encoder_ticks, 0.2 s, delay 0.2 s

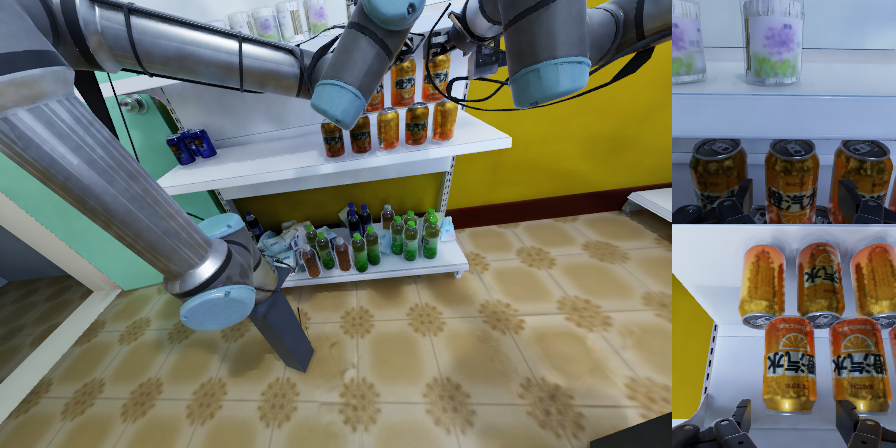R joints 140 -83 105 -180 -119 12, 434 29 943, 89 30 -34, -32 95 0, 72. L joints -140 -83 -118 -22 153 -220, 378 190 945, 90 31 -31, 32 -95 0, 71. Camera -261 41 997, 70 37 -61, 34 -92 -17
3637,1109,3244,4,697,2180,72,452,1109,700,1796,3789,-450,71

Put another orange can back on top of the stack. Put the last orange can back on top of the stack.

3641,1103,3248,9,693,2182,71,445,1113,703,1783,3793,-459,71
